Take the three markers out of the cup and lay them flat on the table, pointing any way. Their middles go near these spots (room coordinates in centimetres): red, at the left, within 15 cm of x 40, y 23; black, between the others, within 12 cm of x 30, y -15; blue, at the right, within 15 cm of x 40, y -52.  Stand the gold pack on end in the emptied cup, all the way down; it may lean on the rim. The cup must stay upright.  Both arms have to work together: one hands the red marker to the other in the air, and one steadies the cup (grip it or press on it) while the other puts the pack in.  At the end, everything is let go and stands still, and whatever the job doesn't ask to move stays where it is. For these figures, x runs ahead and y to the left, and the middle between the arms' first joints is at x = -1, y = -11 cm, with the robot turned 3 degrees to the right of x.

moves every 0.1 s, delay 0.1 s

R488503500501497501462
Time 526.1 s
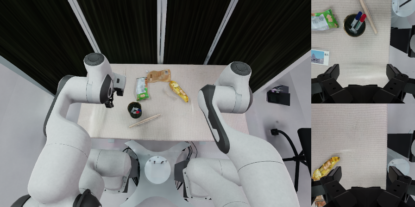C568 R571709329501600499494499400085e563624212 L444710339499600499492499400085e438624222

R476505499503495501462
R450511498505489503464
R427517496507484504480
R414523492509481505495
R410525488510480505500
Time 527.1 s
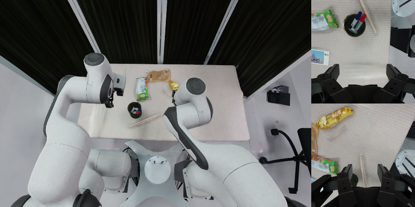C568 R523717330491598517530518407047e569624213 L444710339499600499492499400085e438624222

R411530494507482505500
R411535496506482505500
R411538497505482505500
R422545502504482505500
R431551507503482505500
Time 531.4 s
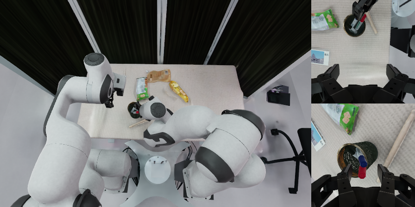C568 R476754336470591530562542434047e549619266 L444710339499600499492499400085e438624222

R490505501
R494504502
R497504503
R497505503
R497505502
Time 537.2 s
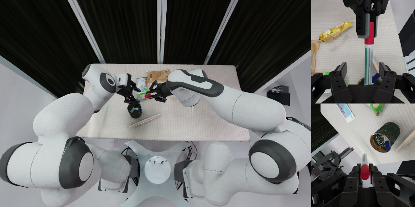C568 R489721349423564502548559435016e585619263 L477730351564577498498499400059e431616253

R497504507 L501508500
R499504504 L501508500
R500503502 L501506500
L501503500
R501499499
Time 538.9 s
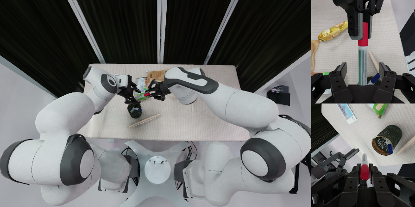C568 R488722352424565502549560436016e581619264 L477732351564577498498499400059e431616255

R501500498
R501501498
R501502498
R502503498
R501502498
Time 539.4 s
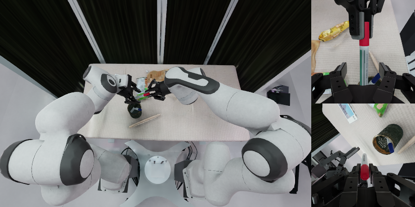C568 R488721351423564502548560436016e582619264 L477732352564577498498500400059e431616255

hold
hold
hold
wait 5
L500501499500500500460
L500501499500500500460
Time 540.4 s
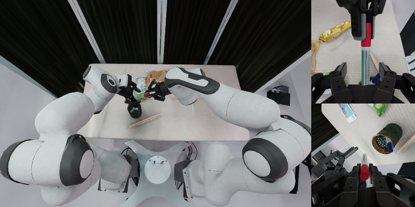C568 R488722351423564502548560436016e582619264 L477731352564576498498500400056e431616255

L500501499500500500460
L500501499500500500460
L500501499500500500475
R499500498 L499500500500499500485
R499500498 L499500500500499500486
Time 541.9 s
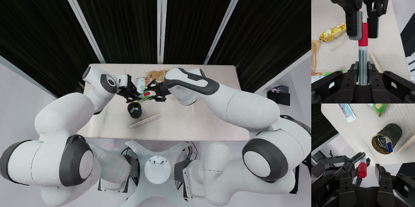C568 R488722350424565501549560436040e582619264 L477731352565576499499500400014e431616254

R502499503
R502499503
R501500502
hold
hold
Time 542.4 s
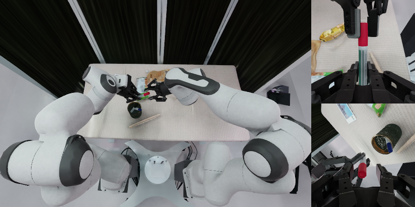C568 R488722351424564502548559435042e583619263 L477731352565576499499500400014e431616254

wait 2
R504496501 L494503499501503503490
R508492501501499499500 L488505498502506506490
R507492499502493497500 L469512494503511511490
R503492496502486494500 L452518491505515515490
R492499494503478490500 L436524487507518518490
R482506497504472487500 L427529482507520518490
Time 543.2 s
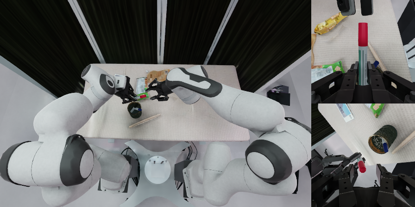C568 R490720348427568494558558443042e581619263 L466736350554584495487503401014e431616254

R476514501505468483500 L423532478507521518490
R472524506507465479500 L422534477508521519490
R471532509509463477500 L423535477508521519490
R470535511510462476500 L424536477508522519490
R471537511511462475500 L432543479507522519490
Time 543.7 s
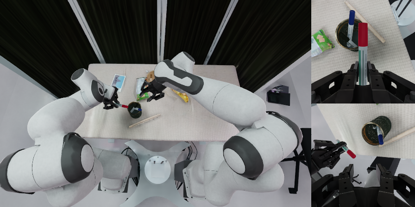C568 R483720344442577473581550470042e567618266 L439746343532594493465506406014e431616253

R473536511510461476500 L439549482506522519490
R475536508510461477500 L455557486505522519490
R478536506508460478500e415534508 L466563490504522519490
R483538504508461479500 L478563494502519516490
R487538503506461480500 L485561497500515513490
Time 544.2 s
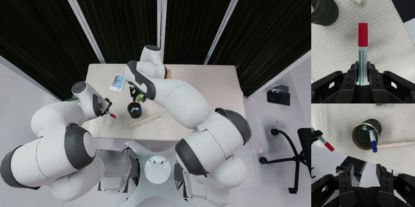C568 R475731344484592464595524520042e535624268 L421764338508600501442506419014e433617262

R493539502505461481500 L490554499498511509490
R497539502504462481500 L494547502497508506490
R498534502503468484500 L496538503497506504490
R498529502502474487500 L495531506498505503490
R497520502501482491500 L494523508498504502490
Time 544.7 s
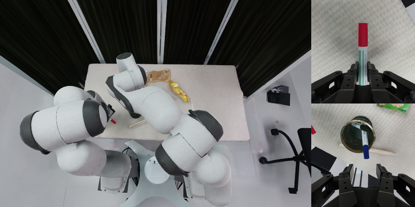C568 R475740343515594469584505555042e523631269 L420777336502600501437502422014e436619280

R497514502500489494500 L493518508498504502490
R496509502499493497500 L492513507499503501490
R496508502499494498500 L493510507499503501490
R496508502498494498500 L494509506499503501490
R497508502499495497500 L494509506499503501490
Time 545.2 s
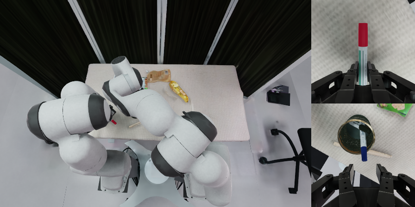C568 R475742343521594472579501562042e519633269 L420780336501600501436501423014e437621287

R497508502499496497500 L494509506499503501490
R497508503500497497500 L495509505
R498507502 L496508503
R498504501 L498505502
L499502501
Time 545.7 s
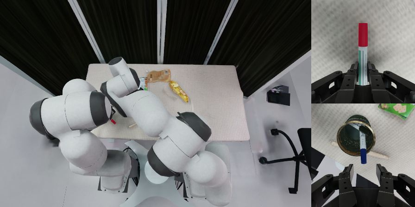C568 R475745344525593472576499565042e516635269 L418782338500600500434500425014e437622290

R499498498
R499497498 L501497500
R499498497499502502500 L501497499
R499499496498501502500 L501497499
R499499496 L501497499
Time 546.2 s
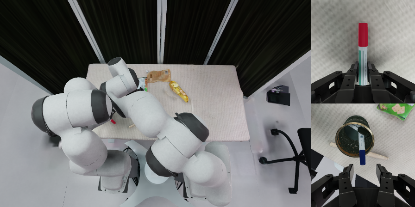C568 R474745344526593473576498565042e515636269 L418783338500600499434499425014e437623292

R500499497 L502497499
R500499498 L502497499
L502497499
L501497499
L501497499
L501497498
L501498498
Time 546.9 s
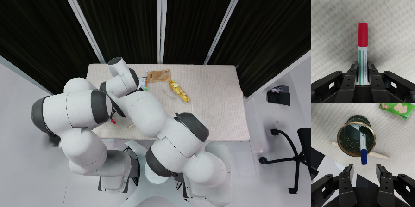C568 R474745344525593472576499565042e515636269 L418783339500600500434500425014e437623291

L501499497
L501500497
L501500497
hold
hold
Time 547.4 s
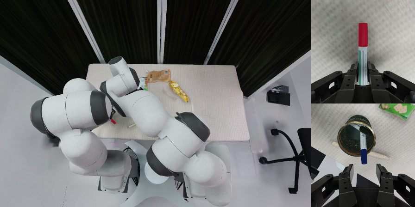C568 R474744344525593471576500565042e515636269 L418782338500600500434500425014e437622290

hold
hold
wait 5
R500505500501498500500 L500500501500500500522
R500510499500496499500 L500500501500500500522
R502519497500493499500 L500500501500500500522
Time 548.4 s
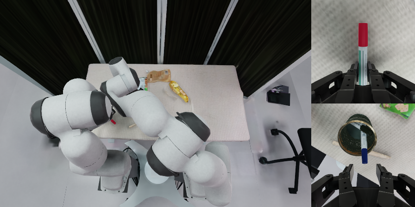C568 R474745343525592471576501565042e515636269 L418782338500600500434500425019e437622290

R503528497500490499500 L500500501500500500511
R505532499501492498500
R508533501501494498500
R507527504502496498500 L500492501
R505521507502497498500 L500483501
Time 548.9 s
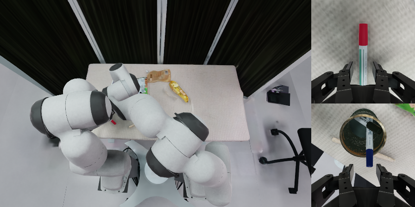C568 R476752339526592470571503571042e515636268 L418782338500600500434500425035e437621287

R503515509503498498500 L500462500
R500511510503499498500 L503444499
R499510511503499498500 L506425497e480482383
R499510510503499498500 L507412496502498498500
R499510510503499498500 L507421496503498498500
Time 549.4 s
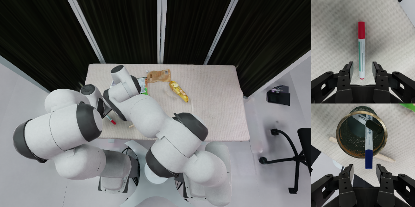C568 R476754338527592471570502571042e514637268 L417765339499600497433497426035e433618268

R500509509502499498500 L504435495503499499500
R499506508 L502463495
R498503506 L501485495
R497499505 L500500496499499503500
R497497504 L499506496498499503500
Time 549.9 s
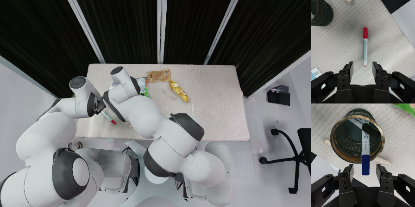C568 R477757340529592473570499572042e512638269 L419747339503600502434503425035e430618241

R499496502 L498506496498499503500
R500497500 L497506497498499503500
R501498498 L497505499498499503500
R501499496 L497504500
R501499496 L497503501
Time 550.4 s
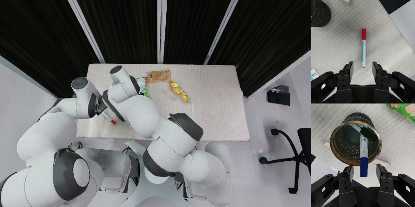C568 R476756342529592473569499572042e512639269 L419748338501600500434501425035e430618241

R500499497 L497502501
R500499498 L498501502
L498499503
L498498504
L499498504
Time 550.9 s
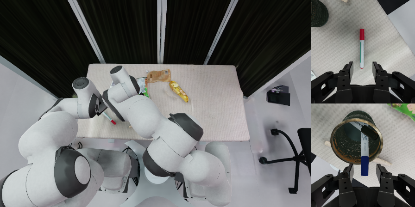C568 R476756341529592472570500572042e512639269 L419749337500600499434499425035e430618242

L499499504
L499500502
hold
hold
hold
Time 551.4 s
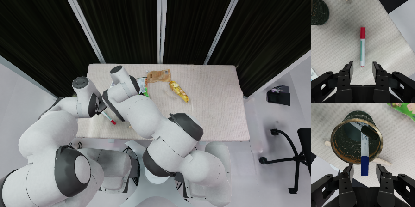C568 R476756341529592472570500572042e512639269 L418749338499600499434499425035e430618243

hold
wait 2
R500500499500500500460
R500500499500500500460
R500500499500500500460
R500500499500500500476
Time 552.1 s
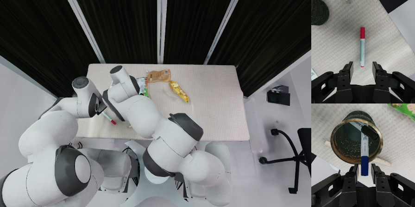C568 R476756341529592472570500572015e512638269 L418749338499600499434499425035e430618243

R500500499500500500485
R500500499500500500485
R500500499500500500485
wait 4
R502495498
R503491496
R508478492
R512465488
R519448483
R526436478
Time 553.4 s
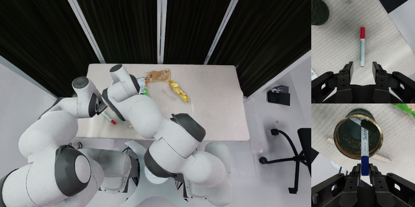C568 R477751340529591471569501572015e515636268 L418749338499600499434499425035e430618243

R536434476502500501490
R543436475502501502490e591451494
R560457483505501505490
R574477491507502508490
R584498500509502512490
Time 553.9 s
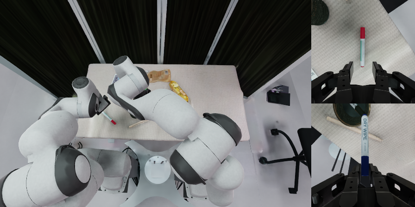C568 R493728337529592476568497573015e541623264 L418749338499600499434499425035e430618243

R587513504510501515490
R585520505510501517490
R582521506511501519490
R578519508512501519490e608513473
R575518509513500519490e595518464
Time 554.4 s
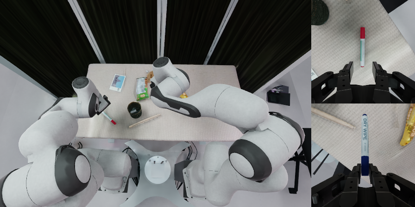C568 R529734342516598486570498571015e578619262 L418749338499600499434499425035e430618243

R575516512514499518490
R574516514515498517490
R574515515515498517490
R573515516514498517490
R572514517514498516490
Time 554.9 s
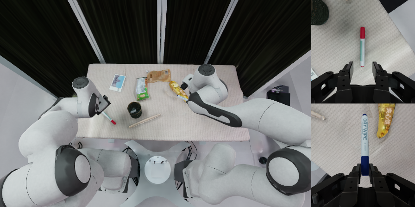C568 R562741348499600500571500570015e601624250 L418749338499600499434499425035e430618243

R572514519515498516490 Le495501497
R571515521515498515490 Le494501497
R570517522516498515490
R562525522516498514490 L503498501
R555533523516498514490 L502498501
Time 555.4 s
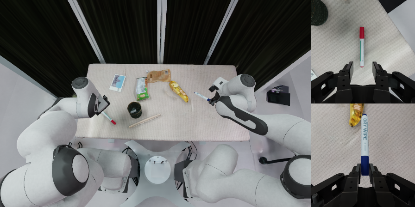C568 R591748352484598514571502571015e613632241 L418749338500600499434499425035e429618243

R535543521515498514490 L511495502500494498492
R518551520515498514490 L520493503500488496492
R501552518513498512490 L539488506499478492493
R493551517512498511490 L556483507498470488500
R491542516509498508490 L567480508497465485500
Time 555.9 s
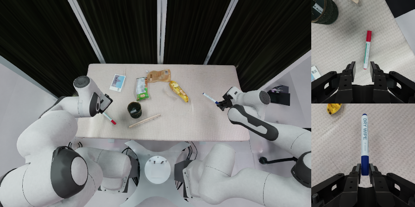C568 R606767354470591528571502570015e627645242 L424748340503600500445502416027e428618242

R492535516507498505490 L571478508496463485500
R495526516506498502490 L570481508496461484500
R497519516505498501490 L569485508496461484500
R498512515505499500490 L563502507496461484500
R498508514505499500490 L557517509496461485500
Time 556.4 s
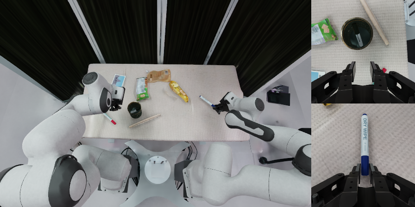C568 R605780354465589530570503571015e635655247 L449741343522598503492505400027e427619241

R498504513505499500490 L541528505497468488500
R497503511504500500490 L525536502496475492500
R497502511504500500520 L510531499496484496500
R497502511504500500520 L501522499497490499500
R497502510503500500520 L498513500498494500500
